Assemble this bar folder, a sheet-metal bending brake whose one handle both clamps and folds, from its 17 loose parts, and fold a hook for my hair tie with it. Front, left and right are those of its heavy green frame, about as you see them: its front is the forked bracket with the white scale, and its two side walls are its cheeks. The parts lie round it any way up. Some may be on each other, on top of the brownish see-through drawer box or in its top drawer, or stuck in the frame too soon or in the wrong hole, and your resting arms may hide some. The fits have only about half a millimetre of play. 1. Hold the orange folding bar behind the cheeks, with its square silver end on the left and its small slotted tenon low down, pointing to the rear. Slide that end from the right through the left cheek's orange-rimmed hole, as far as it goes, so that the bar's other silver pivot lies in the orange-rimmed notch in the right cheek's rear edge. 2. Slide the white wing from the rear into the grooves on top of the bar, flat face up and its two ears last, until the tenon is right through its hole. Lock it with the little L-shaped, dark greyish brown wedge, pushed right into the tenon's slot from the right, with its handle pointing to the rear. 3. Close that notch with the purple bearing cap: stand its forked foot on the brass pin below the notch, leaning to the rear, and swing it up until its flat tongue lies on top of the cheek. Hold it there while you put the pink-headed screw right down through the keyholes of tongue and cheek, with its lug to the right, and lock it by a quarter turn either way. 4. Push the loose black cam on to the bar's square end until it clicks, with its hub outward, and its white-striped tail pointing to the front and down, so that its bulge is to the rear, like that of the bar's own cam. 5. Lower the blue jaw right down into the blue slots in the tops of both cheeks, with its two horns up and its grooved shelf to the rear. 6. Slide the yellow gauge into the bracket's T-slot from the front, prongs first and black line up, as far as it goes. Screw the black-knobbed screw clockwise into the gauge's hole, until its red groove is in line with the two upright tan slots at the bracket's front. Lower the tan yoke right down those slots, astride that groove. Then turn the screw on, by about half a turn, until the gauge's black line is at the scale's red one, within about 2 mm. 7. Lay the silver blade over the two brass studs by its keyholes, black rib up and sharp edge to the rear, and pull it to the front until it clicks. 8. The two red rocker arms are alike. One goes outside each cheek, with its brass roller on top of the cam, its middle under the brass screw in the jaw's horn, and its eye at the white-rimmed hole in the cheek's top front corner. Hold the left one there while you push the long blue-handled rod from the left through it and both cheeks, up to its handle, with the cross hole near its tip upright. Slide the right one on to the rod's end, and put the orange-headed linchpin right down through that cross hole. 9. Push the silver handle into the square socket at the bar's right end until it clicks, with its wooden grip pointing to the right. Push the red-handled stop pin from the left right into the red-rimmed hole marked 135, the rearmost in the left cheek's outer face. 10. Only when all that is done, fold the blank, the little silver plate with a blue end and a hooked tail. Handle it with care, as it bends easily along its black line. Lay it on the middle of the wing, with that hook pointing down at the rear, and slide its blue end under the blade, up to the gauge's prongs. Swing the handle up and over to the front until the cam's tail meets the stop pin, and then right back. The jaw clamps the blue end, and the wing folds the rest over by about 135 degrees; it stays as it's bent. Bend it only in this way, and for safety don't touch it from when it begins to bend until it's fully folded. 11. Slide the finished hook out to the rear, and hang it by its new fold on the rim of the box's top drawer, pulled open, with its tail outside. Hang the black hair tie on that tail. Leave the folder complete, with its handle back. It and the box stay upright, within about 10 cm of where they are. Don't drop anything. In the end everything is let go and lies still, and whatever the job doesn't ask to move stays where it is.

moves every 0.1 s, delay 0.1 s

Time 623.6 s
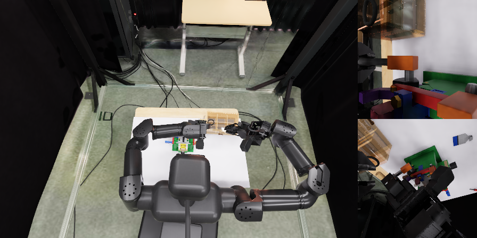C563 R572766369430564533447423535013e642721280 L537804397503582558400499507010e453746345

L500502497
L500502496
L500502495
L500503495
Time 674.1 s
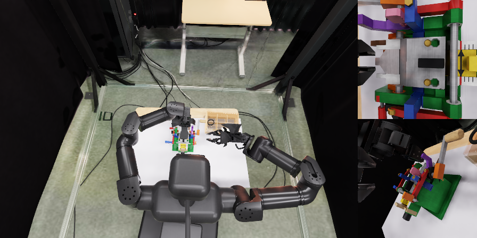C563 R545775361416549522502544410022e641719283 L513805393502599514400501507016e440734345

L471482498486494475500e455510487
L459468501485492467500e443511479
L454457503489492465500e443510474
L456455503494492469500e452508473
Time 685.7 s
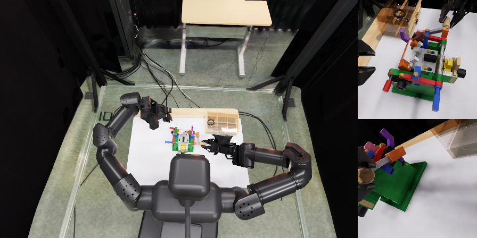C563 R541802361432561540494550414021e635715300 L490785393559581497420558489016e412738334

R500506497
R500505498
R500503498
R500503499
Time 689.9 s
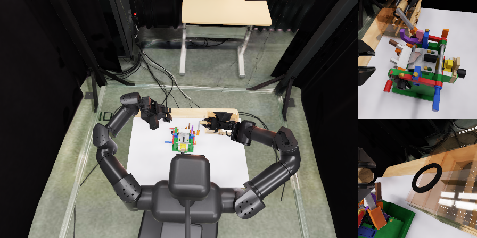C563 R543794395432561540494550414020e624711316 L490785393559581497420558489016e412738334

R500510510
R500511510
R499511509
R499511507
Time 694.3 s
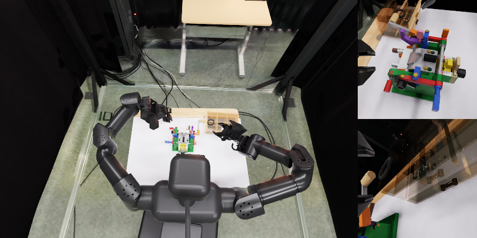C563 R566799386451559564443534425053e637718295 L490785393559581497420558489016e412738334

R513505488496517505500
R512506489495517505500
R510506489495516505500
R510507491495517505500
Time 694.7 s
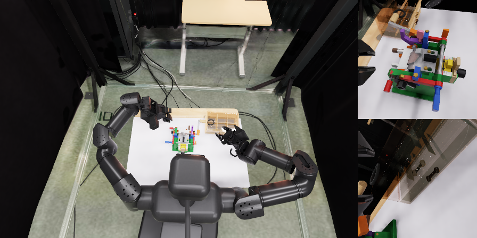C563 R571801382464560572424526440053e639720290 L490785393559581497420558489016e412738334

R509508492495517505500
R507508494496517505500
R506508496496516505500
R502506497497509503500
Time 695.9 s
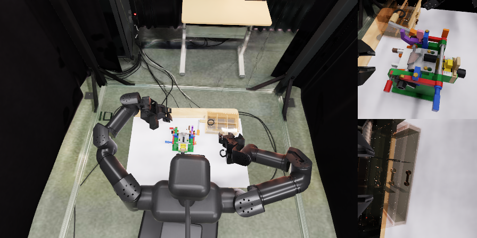C563 R578807380499568574400504494053e637722296 L490785393559581497420558489016e412738334

R498502499496512504500
R498501500498506502500
R497501499
R498501499
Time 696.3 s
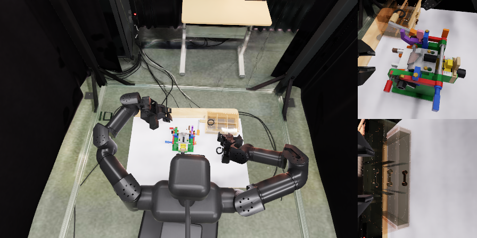C563 R578807380505571571400500508053e635722301 L490785393559581497420558489016e412738334

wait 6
R500505505
R501510510
R502512511
R502511509
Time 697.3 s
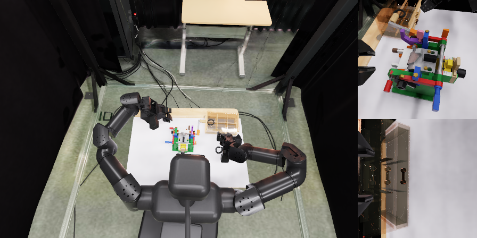C563 R578810382505571571400500507053e634722303 L490785393559581497420558489016e412738334

R502509507
R502506504
R502505504
R501505505
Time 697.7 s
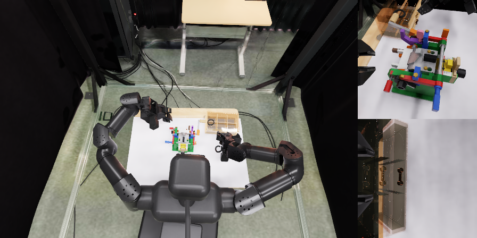C563 R578813384505571570400500507053e633723306 L490785393559581497420558489016e412738334

R501505505
R501504504
R502503503
R502503504
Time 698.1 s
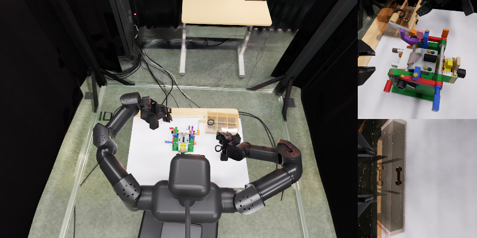C563 R578814385505571570400500507053e632724307 L490785393559581497420558489016e412738334

R501503503
R501502502
R501501501500500500460
R501500501500501500460
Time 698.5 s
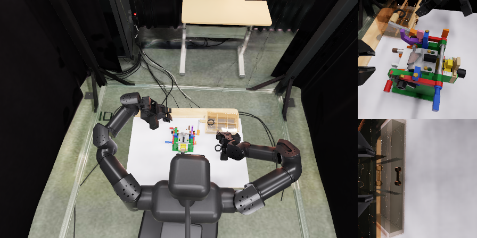C563 R578815386505571570400500507043e631724308 L490785393559581497420558489016e412738334

R501500501500501500460
R501500501500500500469
R501500501500500500469
R501500501500500500469
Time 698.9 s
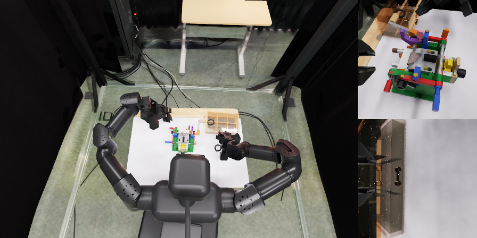C563 R578815386505571570400500508031e631724308 L490785393559581497420558489016e412738334

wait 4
R501500498
R501500495
R500500493
R500500493
R500500493
R500500493
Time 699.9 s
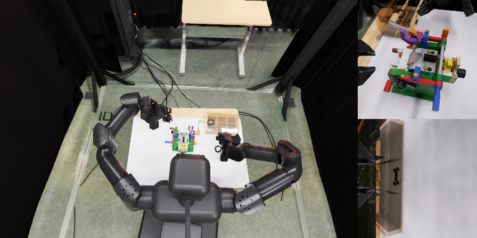C563 R578815384505571570400500507031e632724307 L490785393559581497420558489016e412738334

R500500493
R500500493
R500500493
R500500493
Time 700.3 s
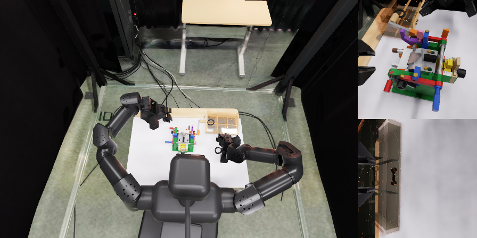C563 R578815382505571570400500507031e633724306 L490785393559581497420558489016e412738334

R500500493
R500500493
R500500493
R500500493
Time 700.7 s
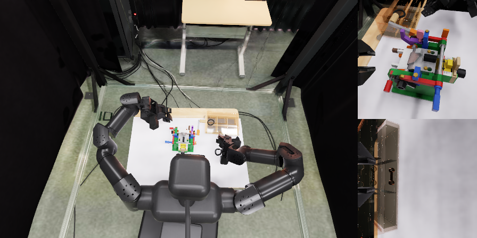C563 R578815379505571570400500507031e633725304 L490785393559581497420558489016e412738334

R500500493
R500500493
R500500492
R500500493
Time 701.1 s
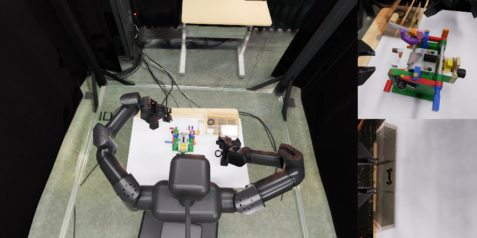C563 R577815377505571570400500507031e634725303 L490785393559581497420558489016e412738334

R500499493
R500499493
R500500493
R500500493
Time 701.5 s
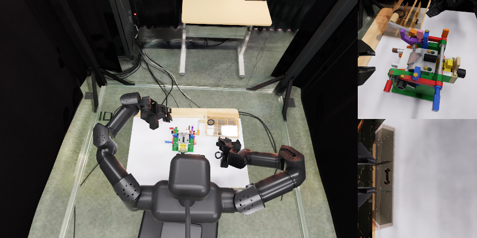C563 R577815375505571570400500507031e635725302 L490785393559581497420558489016e412738334

R500500493
R500499493
R500499496
hold
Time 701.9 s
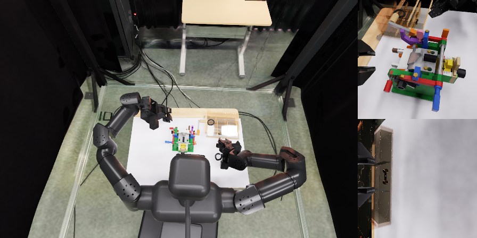C563 R577815372505571570400500507031e635726300 L490785393559581497420558489016e412738334

hold
hold
R500500499501500500515
R500500500501500500515
R500500500500500500514
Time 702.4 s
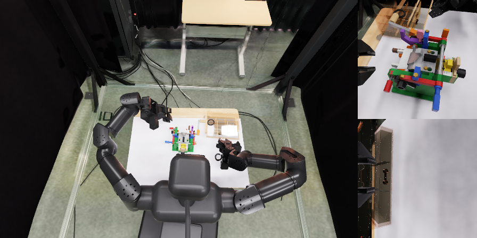C563 R577815372505570571400500507041e635726300 L490785393559581497420558489016e412738334

R500500499500500500505
hold
hold
hold
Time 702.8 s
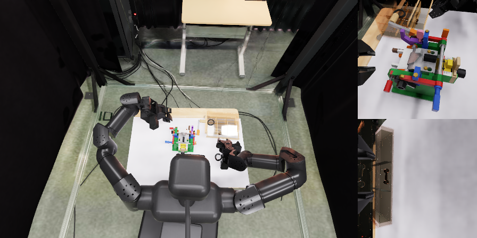C563 R577815372505570571400500507045e636726299 L490785393559581497420558489016e412738334

hold
R500496496
R500492491
R499489490
R499488490499500500500
R499492495
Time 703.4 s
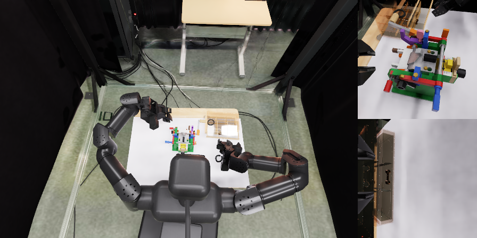C563 R577812369505571571400500508045e637726297 L490785393559581497420558489016e412738334

R499496499
hold
hold
hold
R495498501500496499485 L497500499499499499500
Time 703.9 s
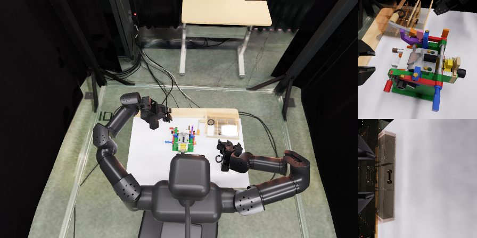C563 R577811368505571570400500508045e638725295 L490785393559581497420558489016e412738333

R489496502500492498485 L494500498
R491496503500494498489 L495500499
R490495503500494498500 L496500499499499499500
R487494503500492498500 L494499498499498498500
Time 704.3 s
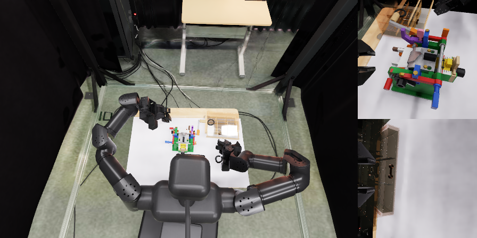C563 R574810368502571570400502500031e637724296 L489785393560580497420559487016e411739333

R485492504501490498500 L491500498498498498500
R485492505501490497500 L492499499498498498500
R491494504501494498500 L495500500
R490494504500494498500 L494500499499498499500
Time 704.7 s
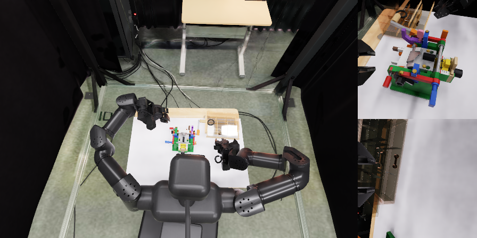C563 R569807369495571570401506488031e636722299 L486785393562579497422560484016e409739331

R488494503500492498500 L494500498
R485491505501490497500 L492500499498498498500
R487492505501490497500 L494499499498498498500
R487492505500490497500 L492500499499498498500
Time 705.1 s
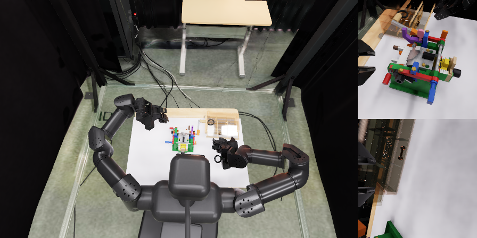C563 R564806370490572569403508477031e635719301 L484784392563577496423562481016e408739330

R487492505500490497500 L492500499499498498500
R486491506501490497500 L493499498498498498500
R488493506501491497500 L494499498498498499500
R488493505501491497500 L493500499498498499500
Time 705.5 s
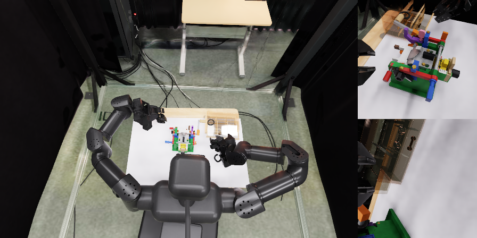C563 R559803371483573566408512464031e633716304 L482784392565576497426563478016e406739328

R487492505501490497500 L493501499498497499500
R486492505501489497500 L492501498498497499500
R490493505501491497500 L494501498
R490493505500491497500 L495500499498498498500
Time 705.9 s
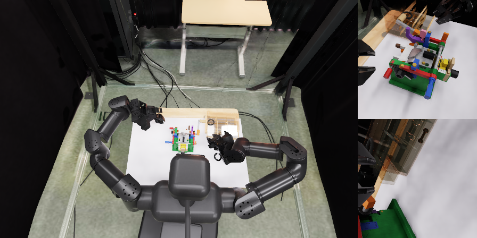C563 R554801372477573564414515451031e631713307 L479784391566575497427563474016e404739327

R488493505500489497500 L494500499498498498500
R486491506501489496500 L492501499498498498500
R490493505501492497500 L494501498
R489493504501491498500 L494501498498498499500
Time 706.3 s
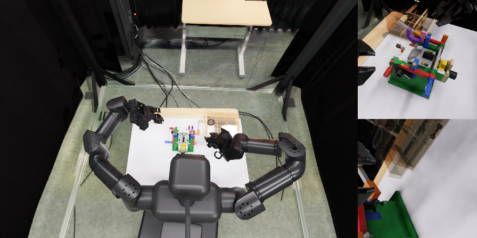C563 R550799373471575560423519440031e628709310 L477784391568573497429565471016e403740326

R489494504500489497500 L494500498498497498500
R487493505501488496500 L494501499498497498500
R491494505501493497500 L496501499
R491495504500492497500 L496500499499498499500
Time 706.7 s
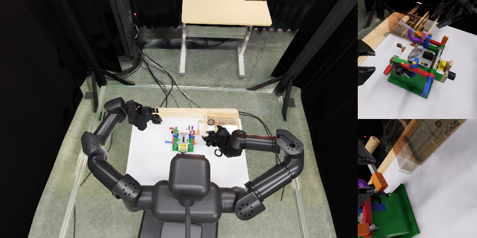C563 R545797374466576555433522429031e624705313 L475784390570571497432566468016e401740324

R488494504500489497500 L494500499498497498500
R487492506501488496500 L494500499497497498500
R487492505501487496500 L494500499497497498500
R486492505501486496500 L493501499498497498500
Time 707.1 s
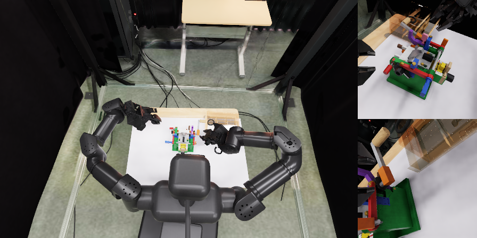C563 R540795374461578548448524418031e621701316 L473783390572569498435567463016e400740322

R488493505501488496500 L494502499498497498500
R488494505501488496500 L496501499498497498500
R487494504500486496500 L495500499497497498500
R489494504501488496500 L495500499498498498500
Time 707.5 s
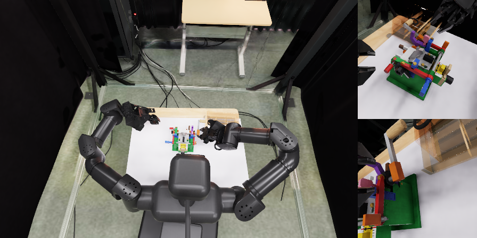C563 R536793375457580541463526411031e617698318 L471783390574567499438567459016e398740321

R488494505501488496500 L495501500498497498500
R487494504500486495500 L495501499497497498500
R489494505501489496500 L496501499498497498500
R489494505501488497500 L497501499498497498500
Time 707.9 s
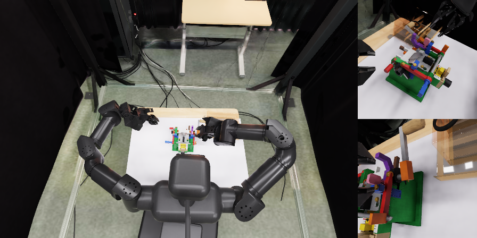C563 R531792376455583533481527406031e612695321 L470783390576565499442568455016e397741319

R487495503500484496500 L496501499497497498500
R491496504501489497500 L497501499498498498500
R490496504501489496500 L497502499498497498500
R488496502500484495500 L497501500497496498500
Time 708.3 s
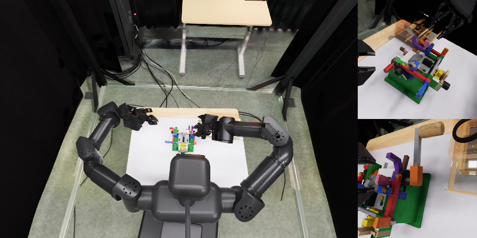C563 R527790376454586523502527404031e607692323 L469783389578562501446568451016e396741318

R486495504500481495500 L497501499496496498500
R487496505500482495500 L498501499496497497500
R492498504501490497500 L498501499498498498500
R492499502500490497500 L498501500498498499500
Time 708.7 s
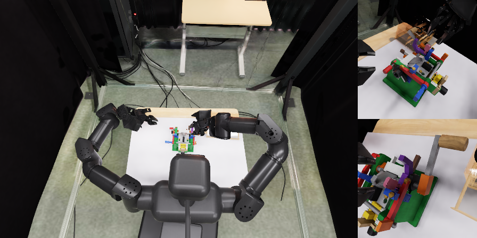C563 R522788378455588513526527407031e602691326 L468783389580560501450568446016e395741316

R491499501500486495500 L499501500498497499500
R492499503500489497500
R493499502500489497500 L499501499
R493500501500487496500
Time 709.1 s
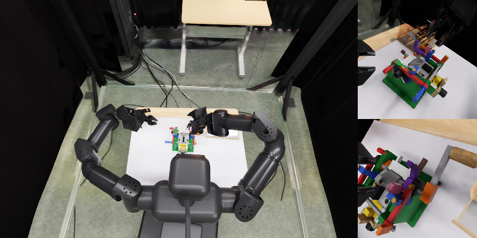C563 R520788378458590506541525412031e598691328 L468783389581559502452568444016e395741316

R492500501500489497500
R493500502500489497500
R494500502500488496500
R493500502500488496500
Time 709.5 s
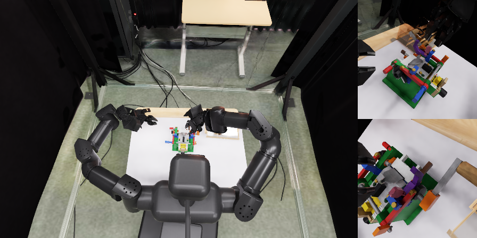C563 R518788378462593499557522421031e594691330 L468783389581559502452567444016e394741316

R493500501500488497500
R494501501500489497500
R495501501500490497500
R495501501500492498500
